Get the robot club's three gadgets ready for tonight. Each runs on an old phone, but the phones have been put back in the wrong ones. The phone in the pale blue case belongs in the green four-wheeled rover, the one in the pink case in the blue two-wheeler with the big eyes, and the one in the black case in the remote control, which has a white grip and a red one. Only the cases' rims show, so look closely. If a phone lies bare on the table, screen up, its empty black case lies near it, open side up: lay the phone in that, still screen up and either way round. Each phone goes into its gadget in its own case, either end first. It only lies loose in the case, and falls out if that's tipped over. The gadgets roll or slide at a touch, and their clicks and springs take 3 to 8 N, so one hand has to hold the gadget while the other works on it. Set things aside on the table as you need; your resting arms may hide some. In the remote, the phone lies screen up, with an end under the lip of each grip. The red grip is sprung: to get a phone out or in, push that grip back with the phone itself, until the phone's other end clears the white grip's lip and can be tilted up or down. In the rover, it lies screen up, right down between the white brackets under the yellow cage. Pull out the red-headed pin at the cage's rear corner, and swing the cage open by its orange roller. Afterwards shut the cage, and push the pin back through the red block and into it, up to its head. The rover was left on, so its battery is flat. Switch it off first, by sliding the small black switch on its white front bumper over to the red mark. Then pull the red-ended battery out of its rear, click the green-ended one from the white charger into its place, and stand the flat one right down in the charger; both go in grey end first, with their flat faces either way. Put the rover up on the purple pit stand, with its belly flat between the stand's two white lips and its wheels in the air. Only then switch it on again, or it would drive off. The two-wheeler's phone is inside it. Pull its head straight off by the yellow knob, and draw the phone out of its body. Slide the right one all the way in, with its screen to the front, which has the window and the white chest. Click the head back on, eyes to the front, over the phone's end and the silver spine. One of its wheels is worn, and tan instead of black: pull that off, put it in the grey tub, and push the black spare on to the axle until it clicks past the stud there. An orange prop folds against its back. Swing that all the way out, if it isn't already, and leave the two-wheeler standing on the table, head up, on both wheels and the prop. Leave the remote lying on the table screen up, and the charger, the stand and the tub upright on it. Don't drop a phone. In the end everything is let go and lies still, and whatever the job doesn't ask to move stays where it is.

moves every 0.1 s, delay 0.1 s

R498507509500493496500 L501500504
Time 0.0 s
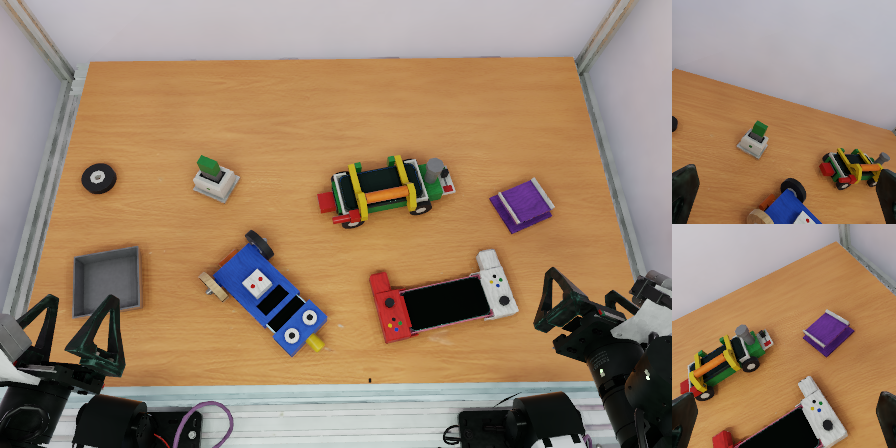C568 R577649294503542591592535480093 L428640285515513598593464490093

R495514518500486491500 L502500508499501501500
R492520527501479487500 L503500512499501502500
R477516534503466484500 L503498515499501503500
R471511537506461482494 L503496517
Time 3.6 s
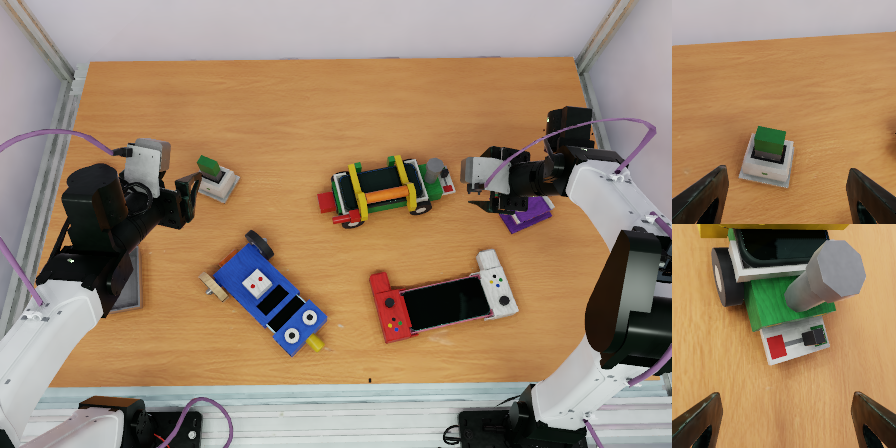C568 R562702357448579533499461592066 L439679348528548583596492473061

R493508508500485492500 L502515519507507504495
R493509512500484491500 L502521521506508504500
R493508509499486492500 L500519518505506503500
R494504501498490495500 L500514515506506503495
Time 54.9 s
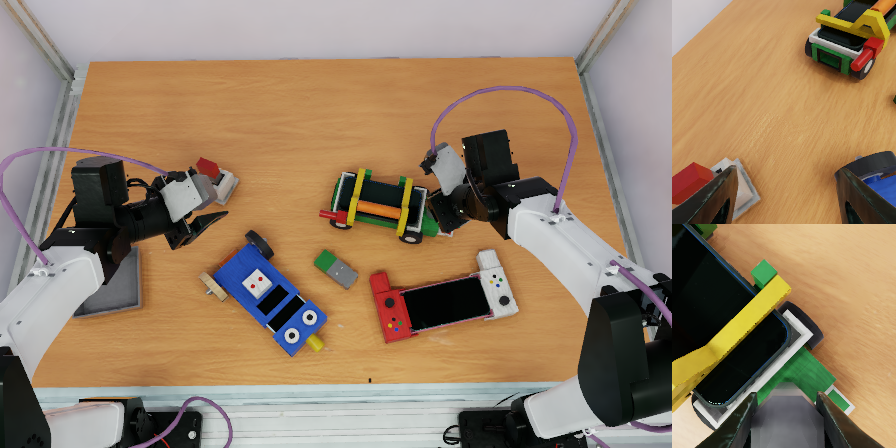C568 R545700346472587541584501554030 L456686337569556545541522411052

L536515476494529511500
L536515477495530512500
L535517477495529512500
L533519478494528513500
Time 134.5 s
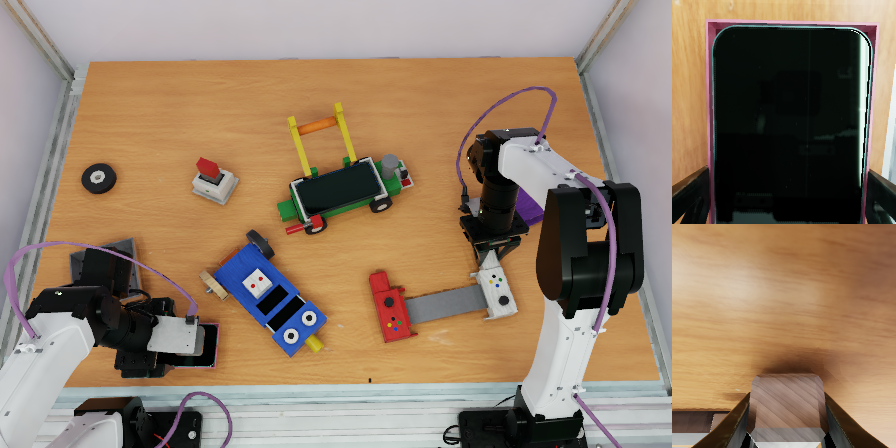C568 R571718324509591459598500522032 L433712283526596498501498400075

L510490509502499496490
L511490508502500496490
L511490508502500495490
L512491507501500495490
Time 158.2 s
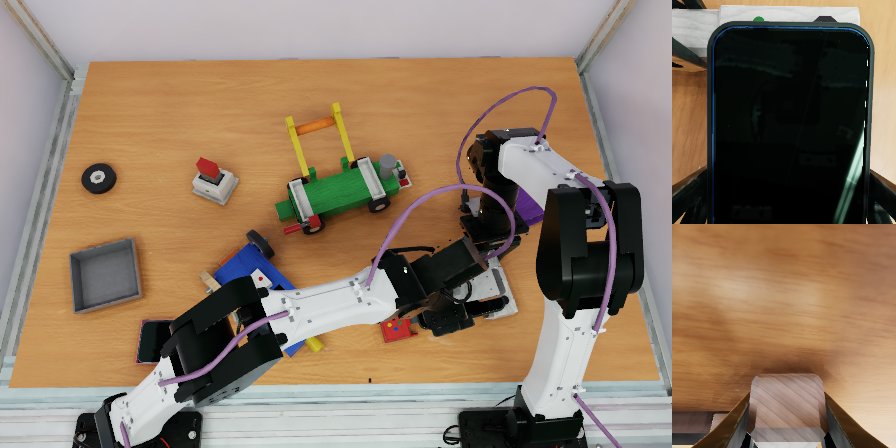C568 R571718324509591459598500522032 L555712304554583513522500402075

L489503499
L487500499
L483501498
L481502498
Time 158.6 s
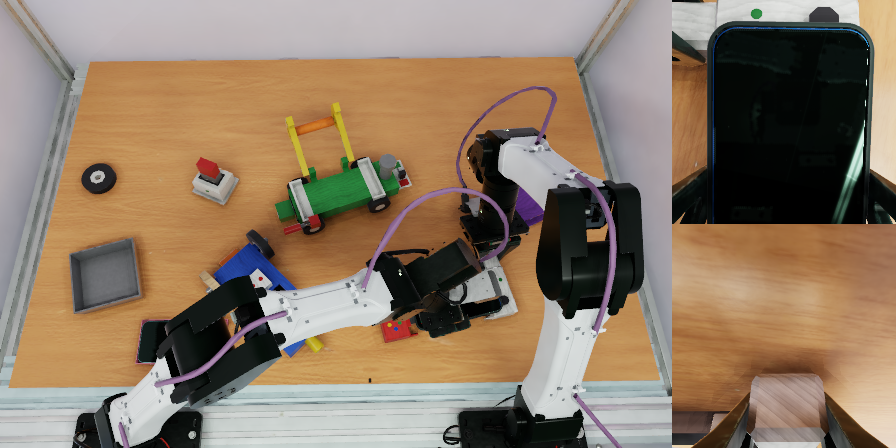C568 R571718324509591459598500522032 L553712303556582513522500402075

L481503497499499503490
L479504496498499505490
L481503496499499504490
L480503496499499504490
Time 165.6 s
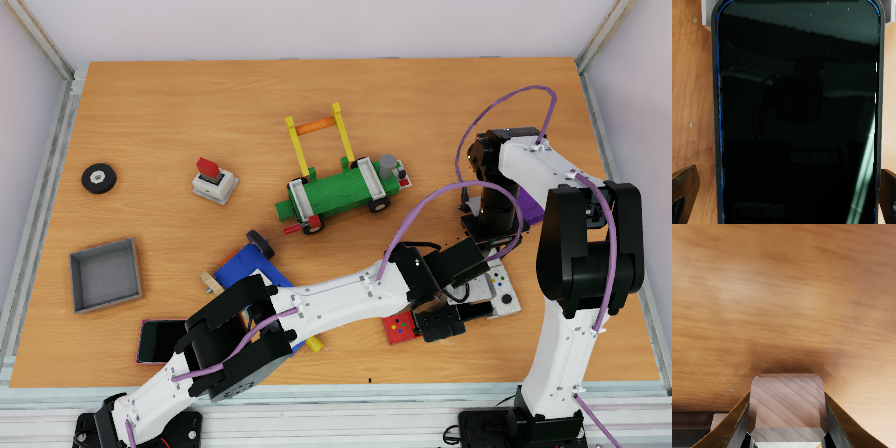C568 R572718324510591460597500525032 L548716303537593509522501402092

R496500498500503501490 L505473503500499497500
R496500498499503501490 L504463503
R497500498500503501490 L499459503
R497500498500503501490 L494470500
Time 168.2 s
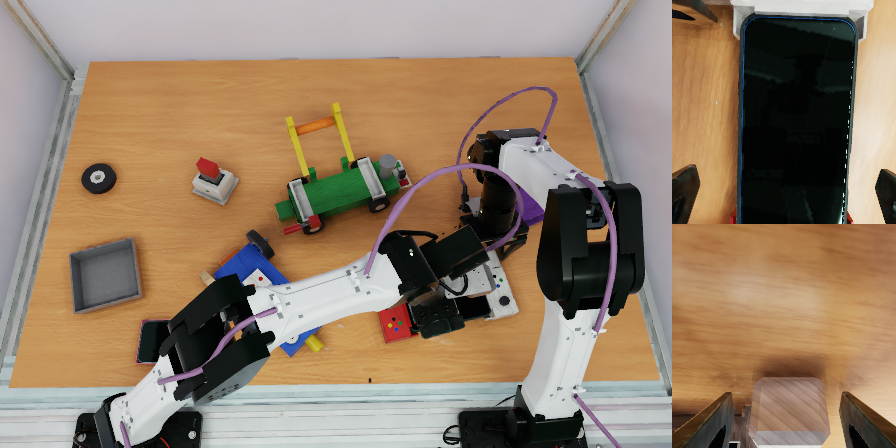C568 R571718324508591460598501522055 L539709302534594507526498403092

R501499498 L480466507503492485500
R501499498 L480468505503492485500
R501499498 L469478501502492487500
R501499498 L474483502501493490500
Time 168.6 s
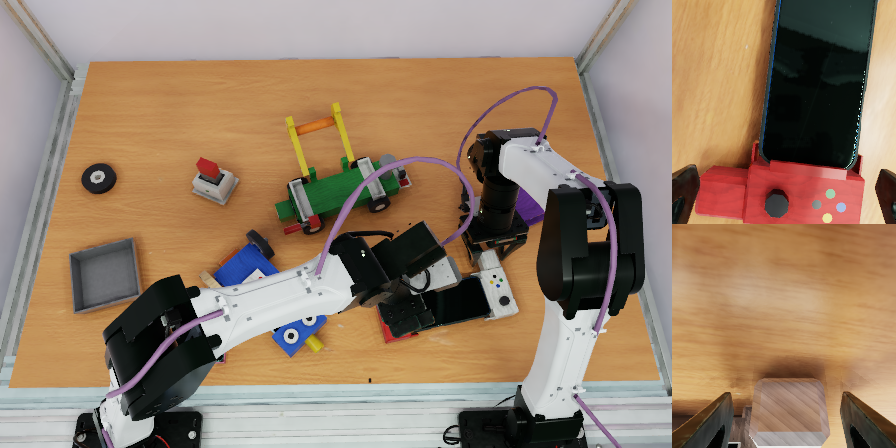C568 R571718324508591460598500522055 L527702303542590512535496406092

R501499498 L474481503502493489496
R500499498 L474480504502493488500
R501499498 L465482501501492488500
R500499498 L473483501501493490500
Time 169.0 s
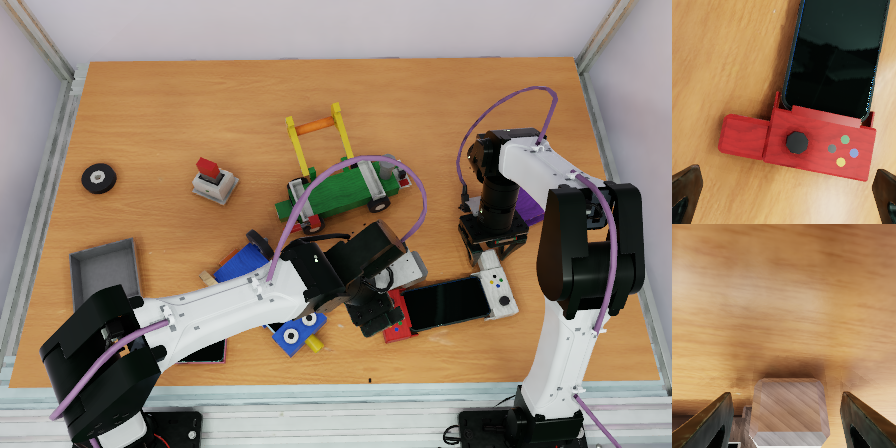C568 R571718324508591460598501522055 L517699303546587515541494409089

R500499498 L474482502502493489500
L472485501502493489500
L463490499501492490500
L470489501501494491500
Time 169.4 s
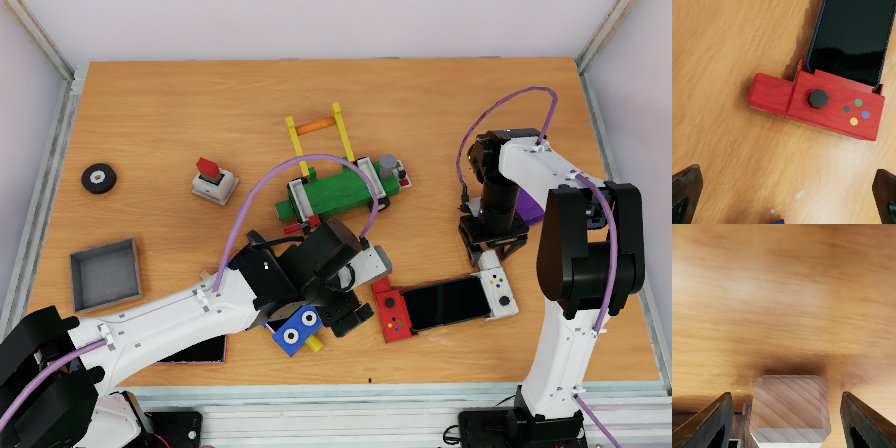C568 R571718324509591459598501522055 L506696303551584519548491413089

R500492502 L472488502501494490500
R500485504 L471490501501494490500
R499478506 L462494499500493490500
R499480506 L471494499500494491500
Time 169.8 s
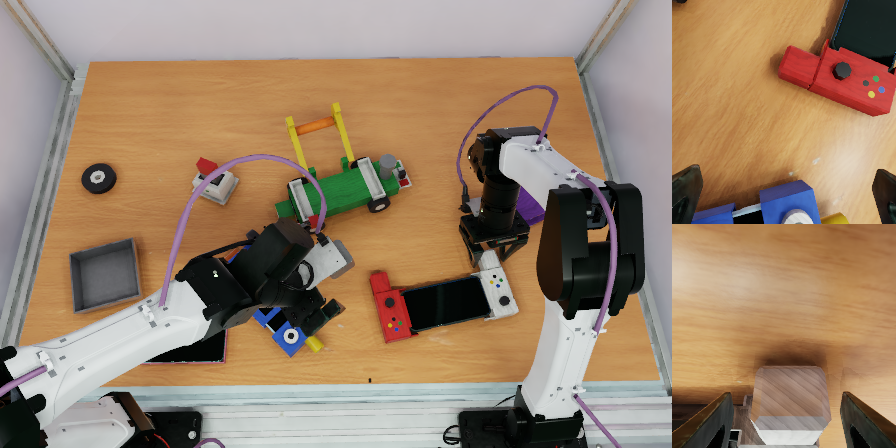C568 R571714324509591459597501522055 L492693304555580525556486418089

R497481504501499501500 L472494499501495491500
R496482502 L471496499501495491500
R494481504501498502500 L462499498500494491500
R494484504501498502500 L470498499501496492500
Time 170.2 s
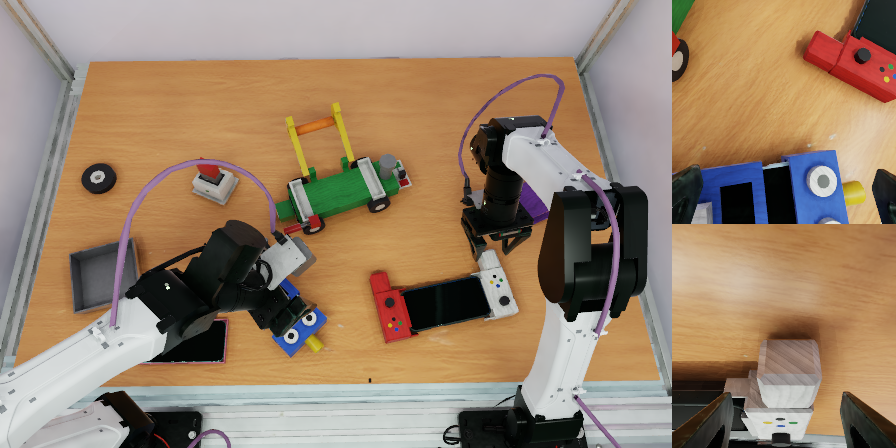C568 R571710325509591459597501523055 L482692304558576529562482424089

R489487503502496504500 L471498497501497492500
R485490501502494506500 L470502495500498493500
R481492501503492508500 L461506494499496493500
R483494501503493507500 L470505494500498495500
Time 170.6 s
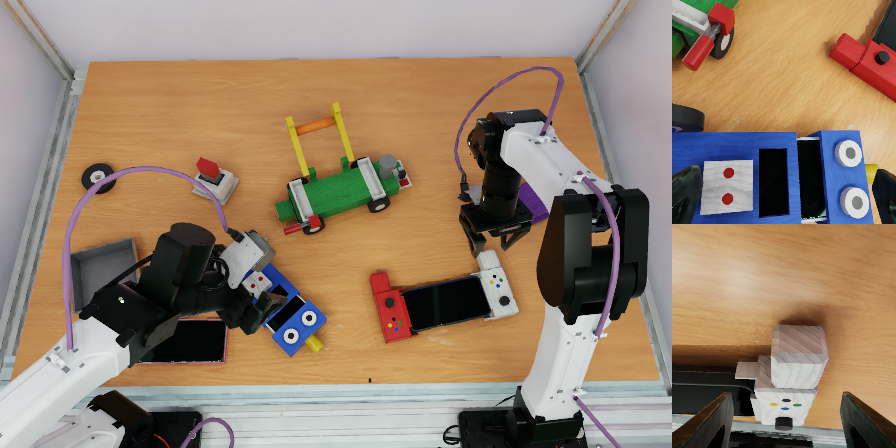C568 R568707325508592461595504530055 L469691306561570537569477431089

R483495501503493508500 L471507491499500495500
R482497500503492508500 L470509489498500494500
R480498499502491509500 L461512490497498493500
R482499499502493508500 L470510489498500494500
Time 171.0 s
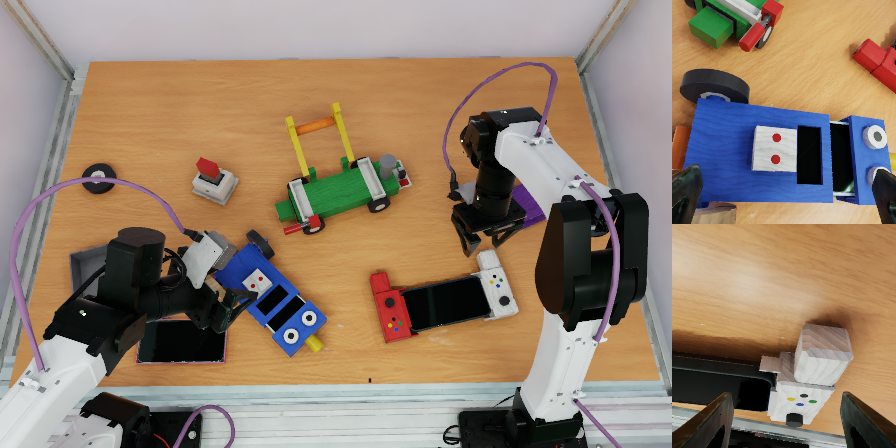C568 R563705325506593463592509538055 L456691307561566543574473438089

R482500499502493508500 L474510487498502494500
R482501499503492509500 L474510486498503493500
R480501499503491510500 L466511487498500492500
R481501501503493509500 L474510487498501493500
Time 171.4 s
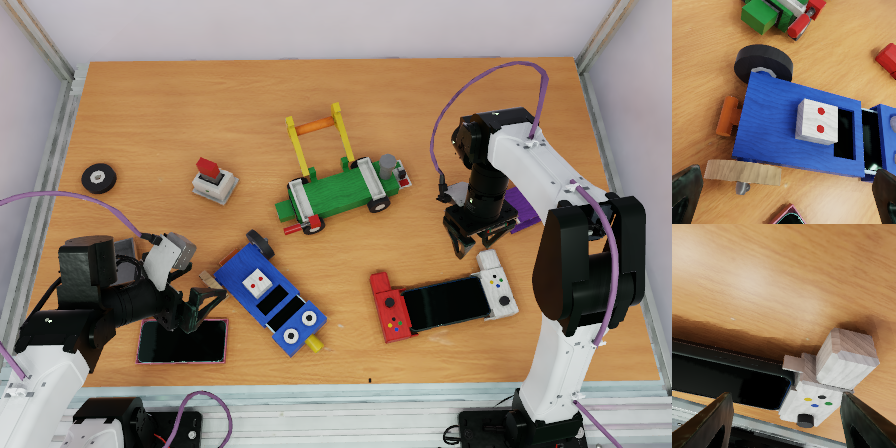C568 R560704323504593463589514544055 L445692307560564548577470444089

R480501503504493509500 L478510485498503492500
R480502503504492509500 L478509486499504491500
R478501503505491510500 L470507488499501489500
R481501503504493509500 L477502491501502491500
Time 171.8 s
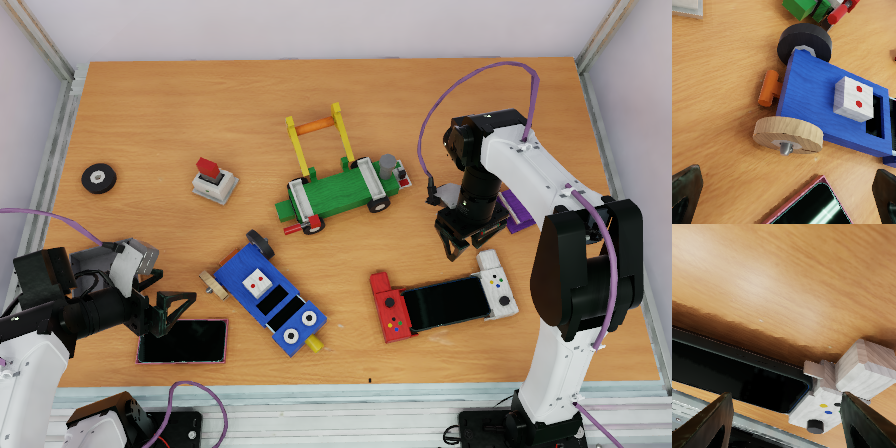C568 R555703323501594465583519552055 L431697304561562549579461452089

R477500502505491511500 L494495494504505493500
R473500502505489512500 L507493494505508496500
R467499502506486514500 L511493495504507496500
R464499502506485516500 L510494497502505496500
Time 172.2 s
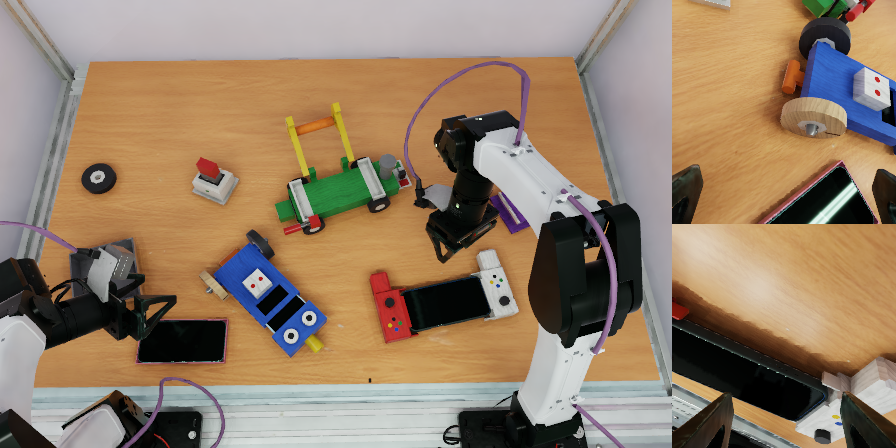C568 R548702322497594467575524562055 L429697304562560550577462449089

R464499502506484517500 L509494498501504496500
R464499502506484517500 L508494498501503496500
R464498501506484517500 L507495498501503496500
R463498501506484517500 L505498498500502497500
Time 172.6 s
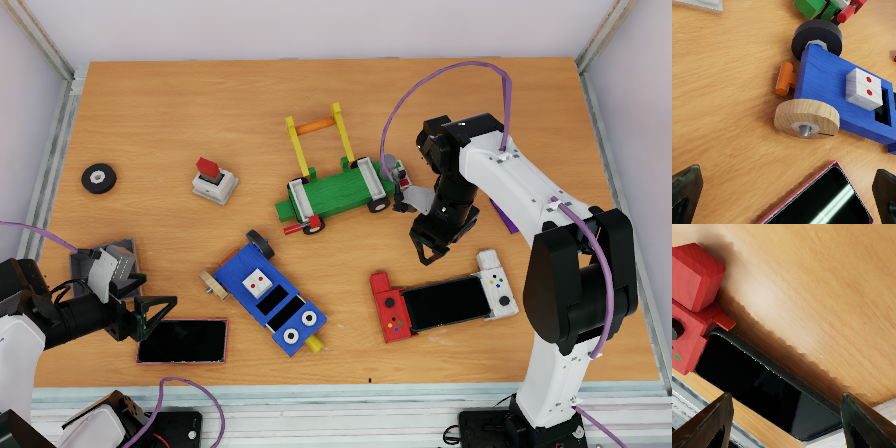C568 R541701321491595469562529572055 L430696304564558550576461447089

R462497501505484517500 L504499499
R462497502505484517500 L502500500
R461497503506484518500
R461496505507484518500
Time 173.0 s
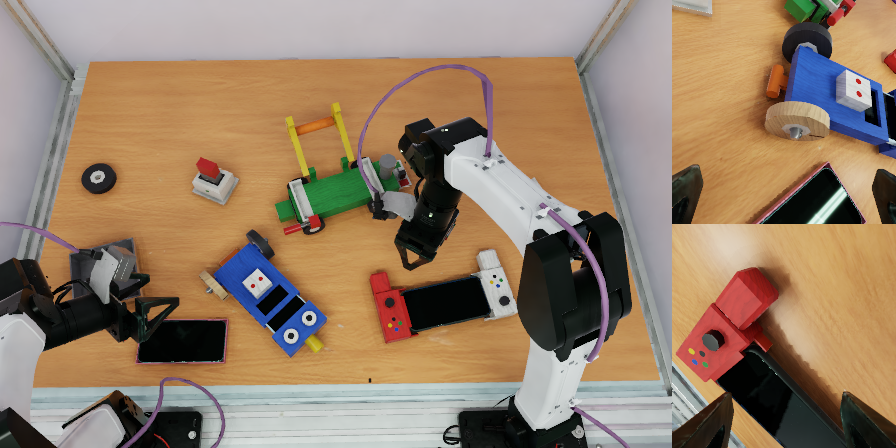C568 R531700318485594468544535583055 L431695303566557549574460446089

R459494506507484519500
R459493507507484519500
R458492508507484520500
R458494507507484520500
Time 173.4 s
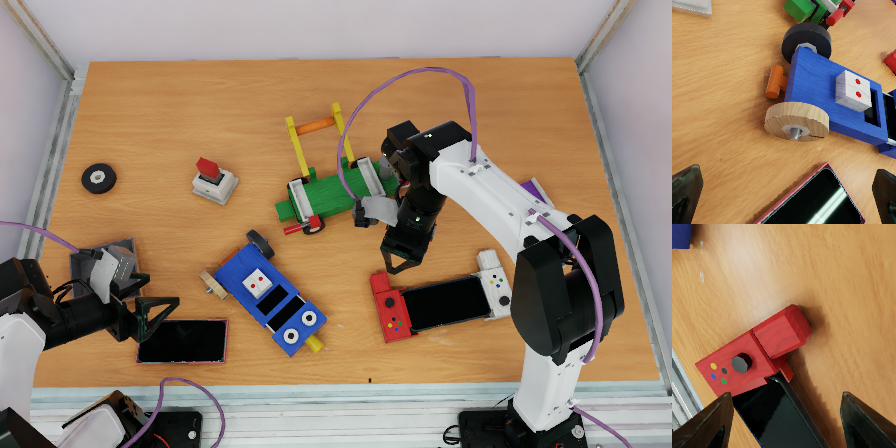C568 R523698317478592469526536590055 L431695303566557549574460446089

R458496506506484519500
R457497506505484519500
R456497506505483519500
R457499506504483519500
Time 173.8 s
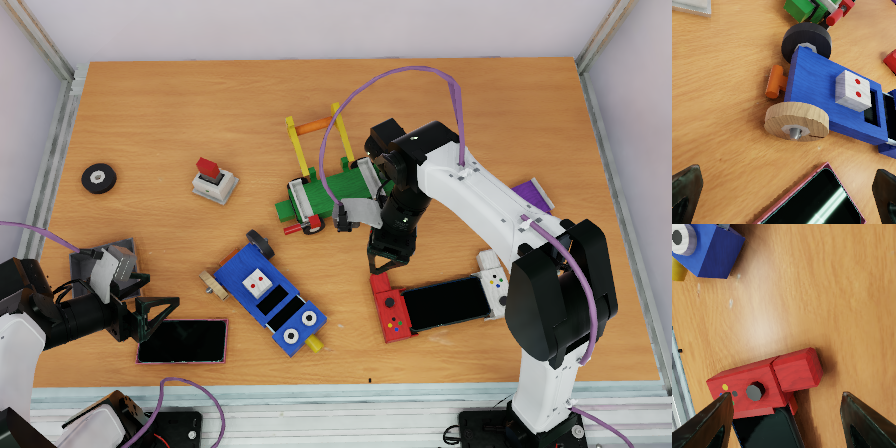C568 R514695317471591469506534594055 L431695303566557549574460446089

R458502504503483518500
R458503503503483518500
R457502503503483518500
R457501503503483519500
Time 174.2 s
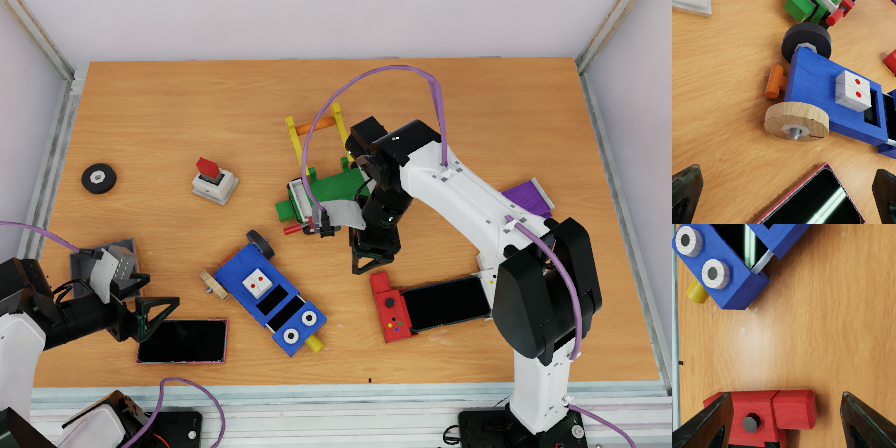C568 R505694316466588466486531594055 L431695303566557549574459446089

R454500503503482520500
R451500502503480521500
R449500501503479522500
R448501498503478522500
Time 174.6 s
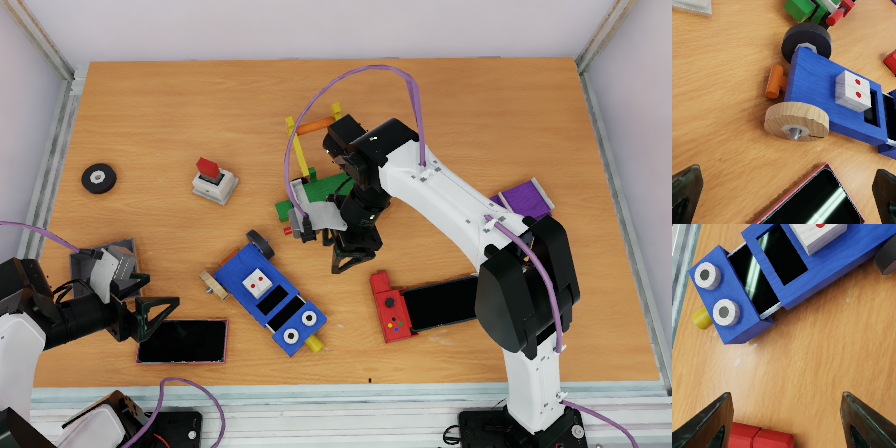C568 R493692316460584463464522591055 L431695303566557549574459447089

R452503497502479521500
R455504497502480520500
R461506497501482518500
R465508496500484517500
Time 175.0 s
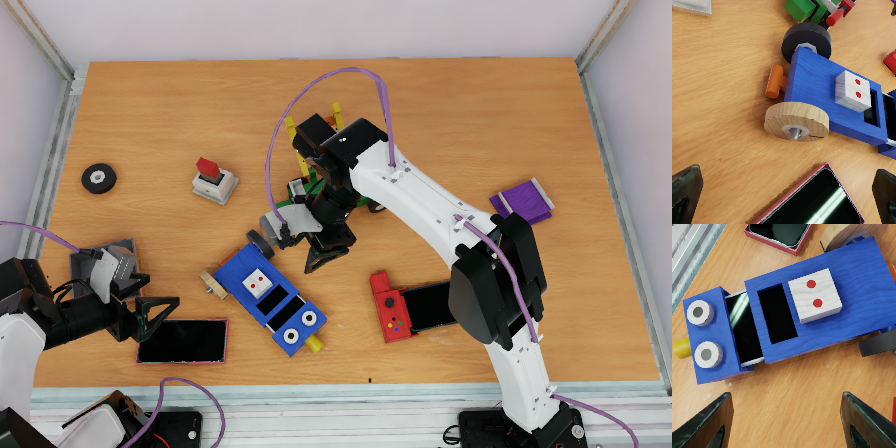C568 R482692315455579459445511582055 L431695303566557549574459447089

R470510496499486514500
R472512496498488513500
R475514497498490511500
R478515496497492510500
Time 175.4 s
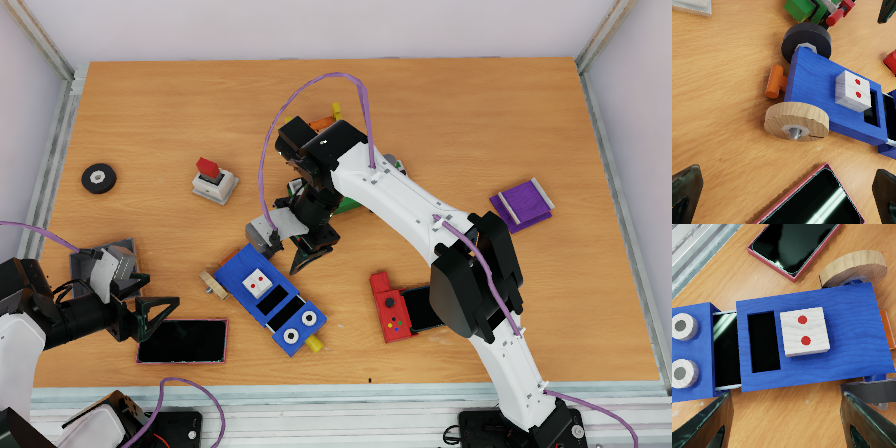C568 R477694314454577455435505576055 L431695303566557549574459447089

R481514497497494509500
R482513498497495509500
R482512499498495509500
R481512500498495509500
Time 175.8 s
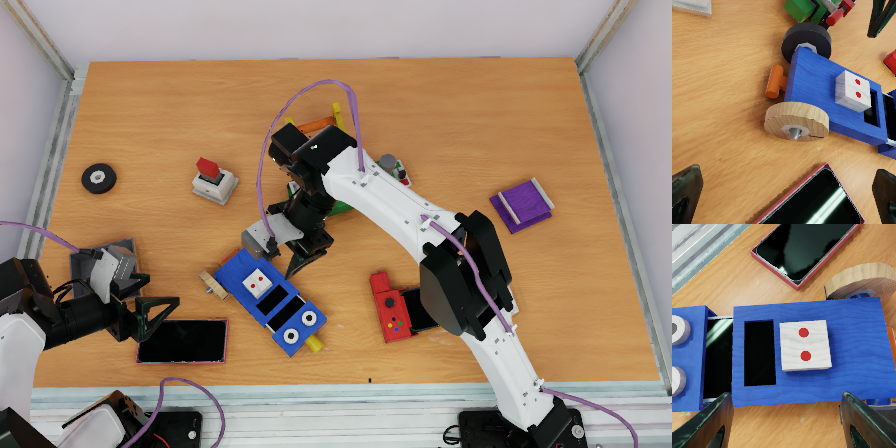C568 R475697313454575452431503572055 L431695303566557549574459447089

R480512500498495509500
R482511500498497508500
R485510500497498507500
R487508501497499506500
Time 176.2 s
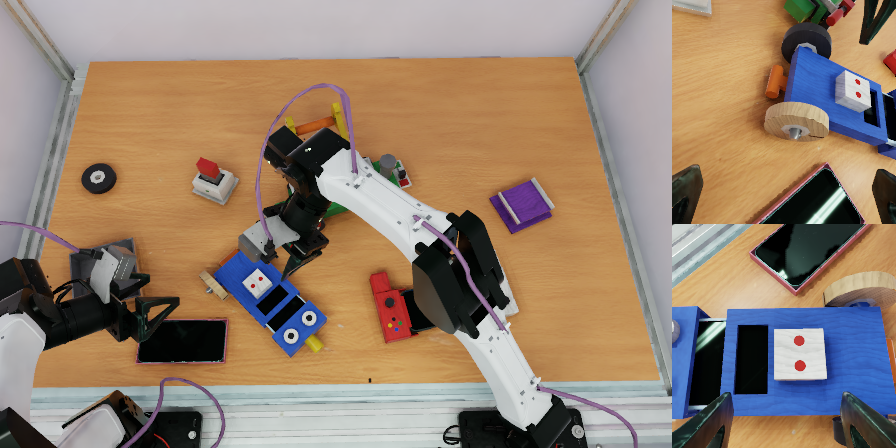C568 R473698313454574451429502570055 L431695303566557549574459447089

R488508501497499506500
R488508501497500505500
R488507501497500505500
R490507502497500505500
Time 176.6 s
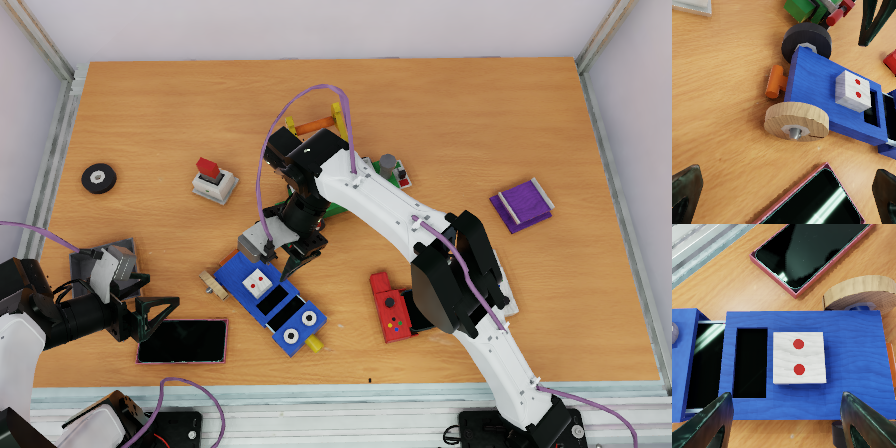C568 R472699313453573450428501570055 L431695303566557549574459447089

R492504501498500504500
R495500501
R497497501
R499497501
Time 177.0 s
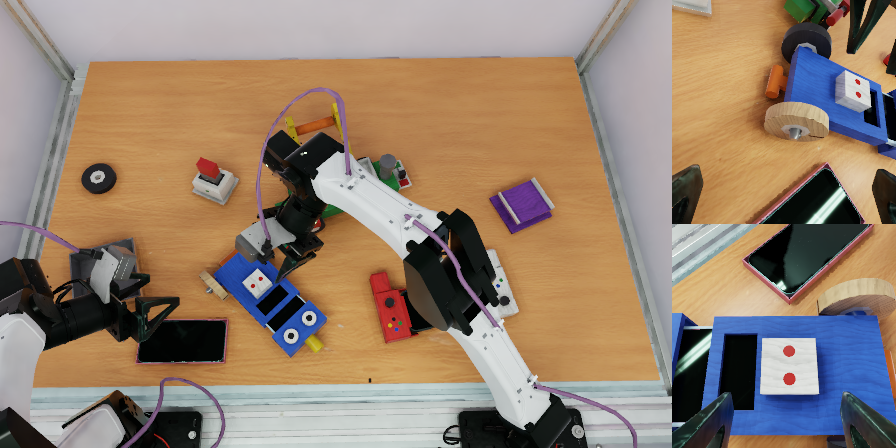C568 R470700313450570449428500570055 L431695303566557549574459447089

hold
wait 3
R497507496
R494511492
R492515490500500498500
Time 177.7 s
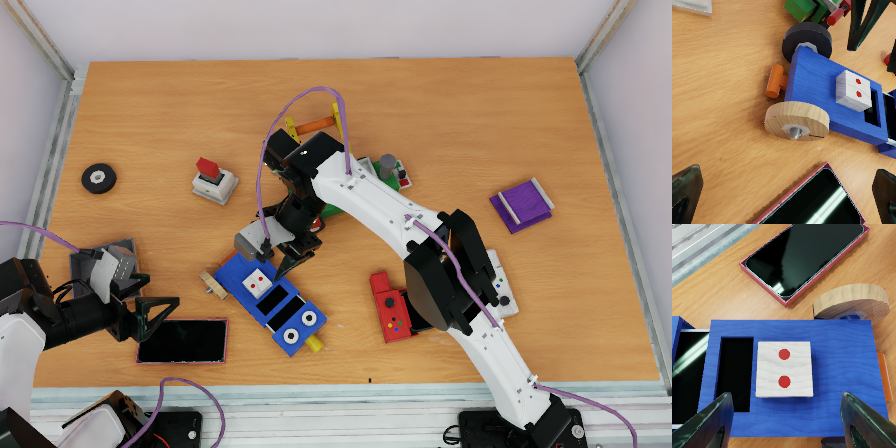C568 R469700313450570449428498569055 L431695303566557549574459447089

R494515490499501497500
R495512493500501497500
R498513496500502497500
R499514496499502497500
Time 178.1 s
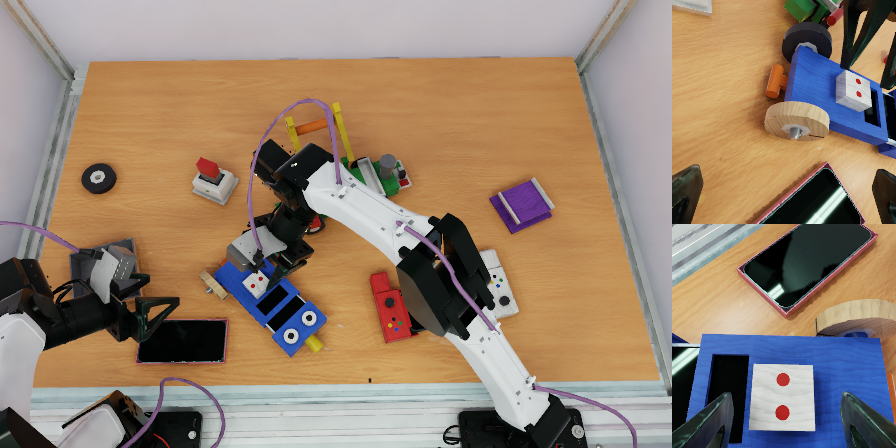C568 R466702310450570449427498568055 L431695303566557549574459447089

R499515495499502497500
R499513495499502497500
R498513494499502497500
R499511495499502497500
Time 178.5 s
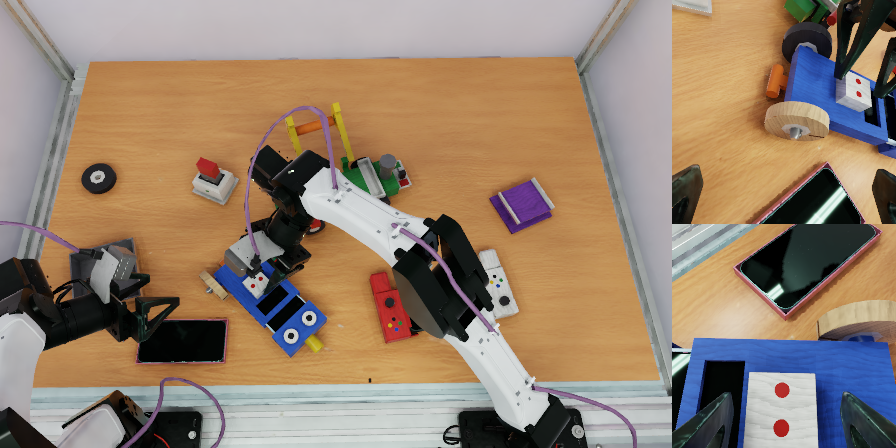C568 R465705309450570449427498568055 L431695303566557549574459447089

R501509497499502497500
R503507499499502497500
R504507499499502497500
R504507499499502497500
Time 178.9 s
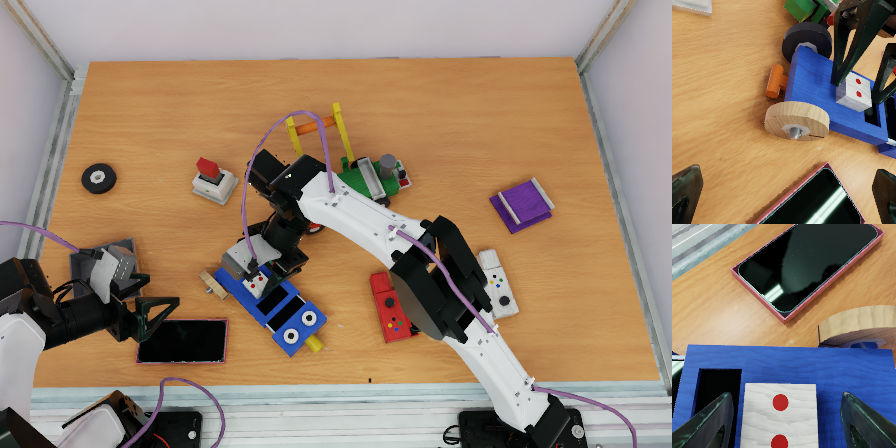C568 R464706308450570449427498568055 L431695303566557549574459447089

R504507499499502497500
R504504500499502497500
R502501501
R502500501
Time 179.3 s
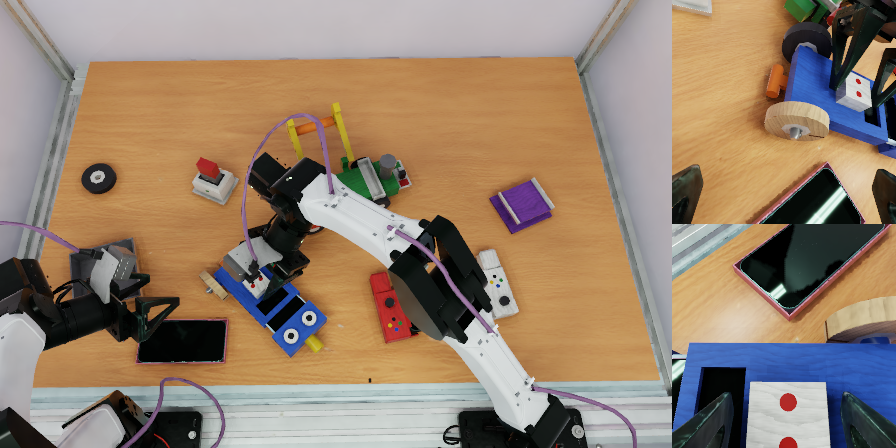C568 R465707307451570448428501569055 L431695303566557549574459447089

R502500501
hold
R501498502
R500498502
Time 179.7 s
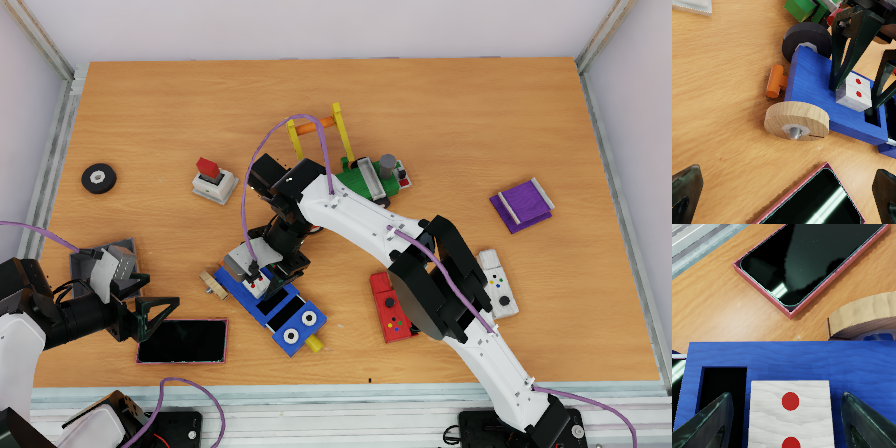C568 R465708307451570448428502570055 L431695303566557549574459447089

R500498502
R500498502
R500498502
R500498502
R500498502502500500466
R500498501502500500466
R501498501501500500477
R501498500501500500486
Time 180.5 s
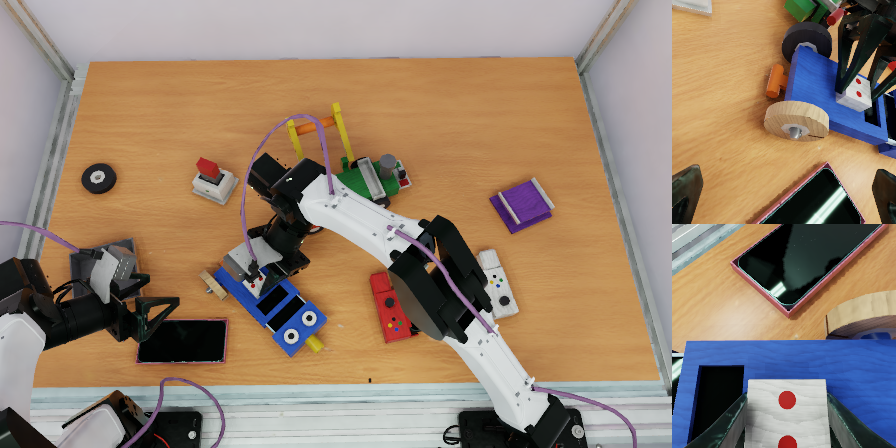C568 R465708308451571449428501570036 L431695303566557549574459447089

R501498500501500500486
R501498500501500500486
R501498500
hold
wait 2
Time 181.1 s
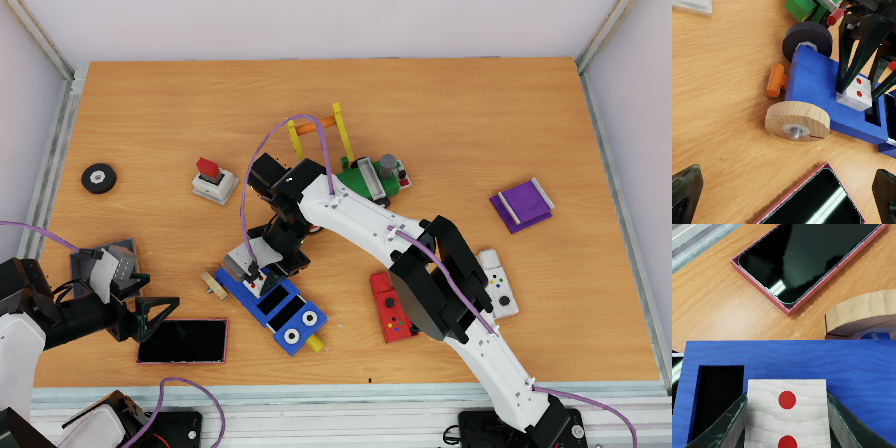C568 R465708308452571449428500570036 L431695303566557549574459447089

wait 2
R499490499
R498482499
R488482499
R477482499499500501490
R470485498497500502490
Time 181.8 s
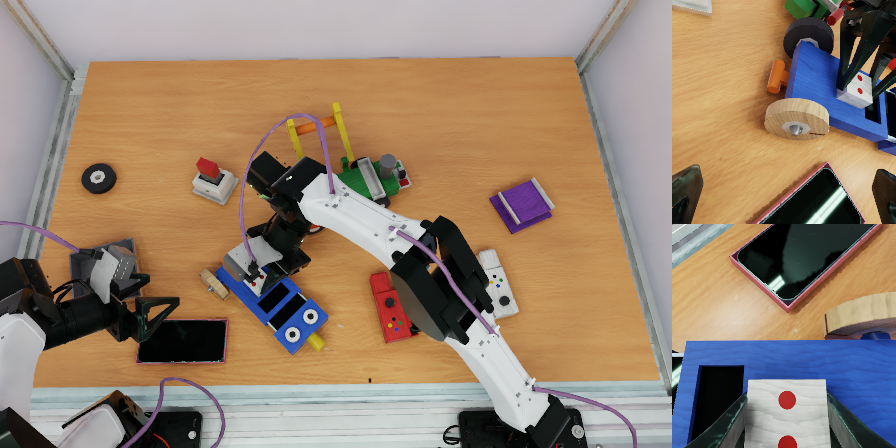C568 R465705310453575453428499570036 L431695303566557549574459447089

R467494492493499503490
R478505488490499503490
R490508487487499504490
R498502491485500509490 L504503502
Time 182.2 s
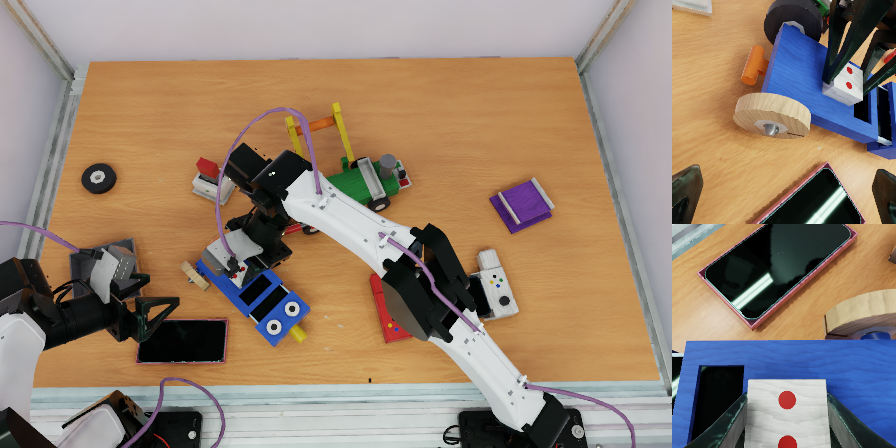C568 R458705310452575454428497569036 L431695303566557549574459447089

R500496495483500515490 L507506504
R496491494485499517490 L507506504
R496484499486499519490 L506508504
R496484498488499518490 L504508505
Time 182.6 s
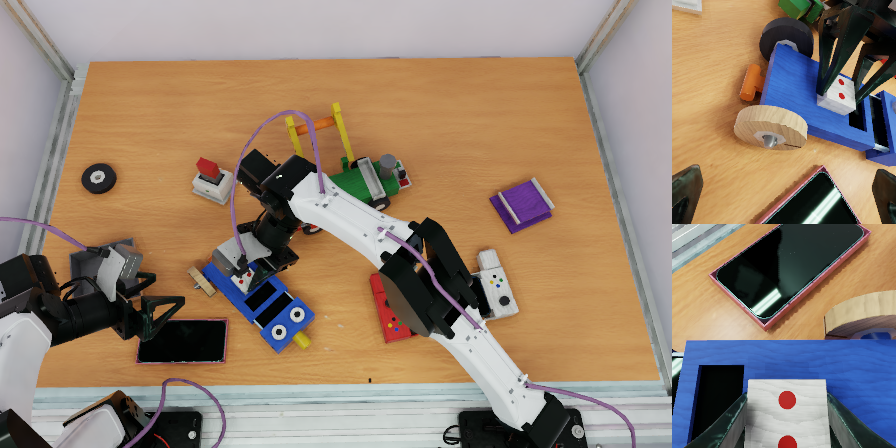C568 R460707309448567447428499570036 L433696304567557547573458446088

R497484499487499518490 L505508505
R497487498488499516490 L505508506
R496490497490499514490 L504507506
R496492496490499512490 L504507507502499501500
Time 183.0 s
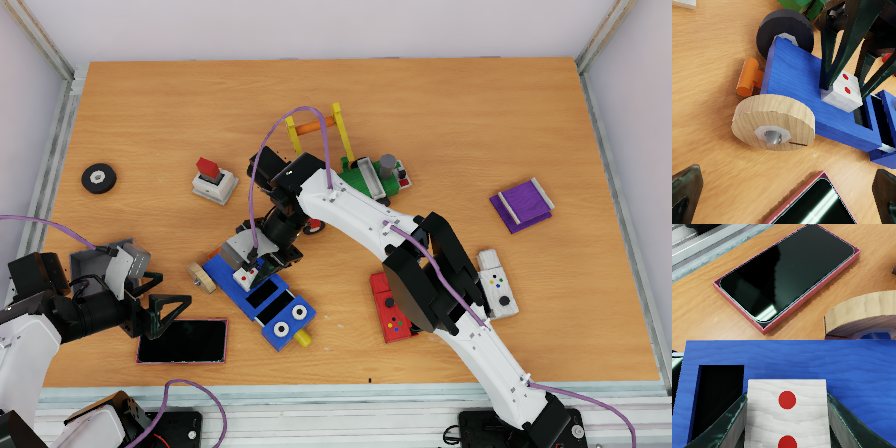C568 R461706311442559444428495569036 L436699305568557546573457446088

R495493495491499511490 L503506506503499501500
R495494495491499509490 L501504505503499501500
R495494495492499508490 L499503503
R495494494492499507490 L499503502
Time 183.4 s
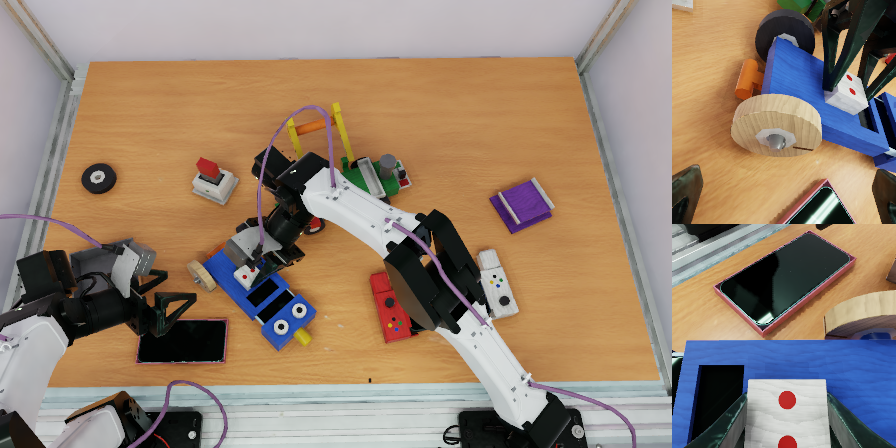C568 R461706311441558443428494569036 L436699306568557547573458446088

R495494494492499507490 L499503501
R495494494492499507490 L499503500
R495494494492499507490 L500502500
R495494495492499507490
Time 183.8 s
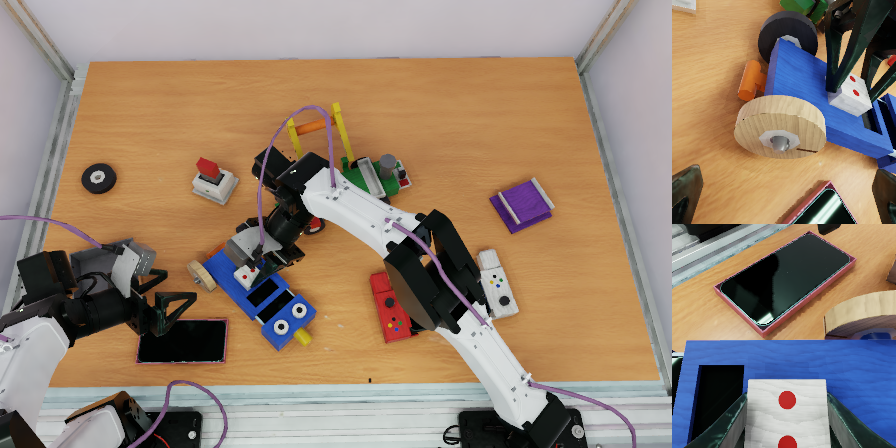C568 R461706311441557443428494569036 L436700306567557548573459446088

R495495495493500506490
R495495496494500505490
R496497496495500504490
R497498497496500503490
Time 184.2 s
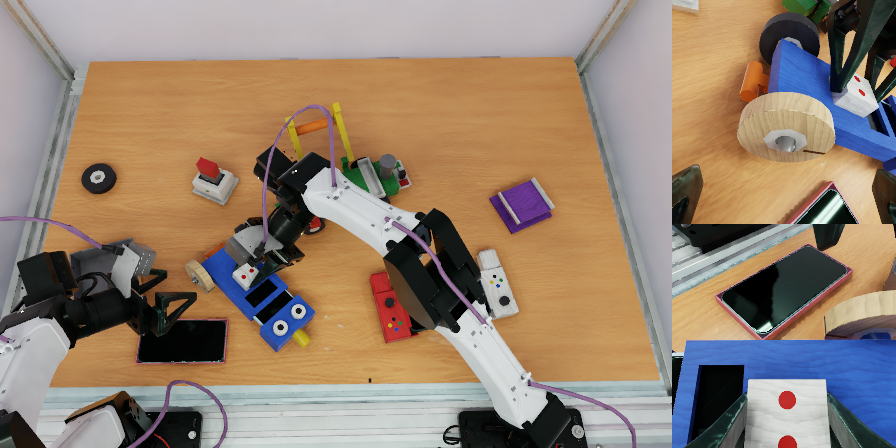C568 R460705310438551440428494569036 L436700307567557548574459446088

R498498498
hold
hold
hold
